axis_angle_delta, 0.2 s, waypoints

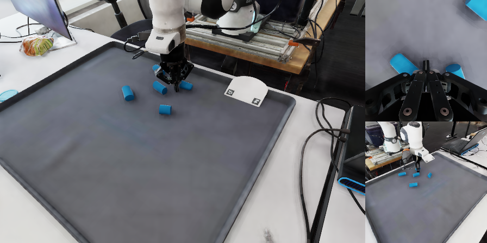R 424 -9 15, 0 0 -100, 83 -56 0, 0. Camera 892 379 474, -54 -44 -72, -57 82 -6

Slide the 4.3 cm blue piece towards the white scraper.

position: -2.3 1.3 0.1; rotation: -0.92 0.38 0.09 0.2; gripper: 0.0
